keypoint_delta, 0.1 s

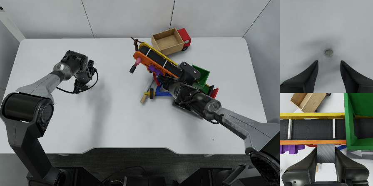R 114 706 348, -6 80 59, 83 37 -42, 30. L -248 780 392, -10 99 12, 36 -7 93, 45. Camera 847, -2 92 40, 100 2 0

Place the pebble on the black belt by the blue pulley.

R500500500524510488475489513 L501500497494499498503500511
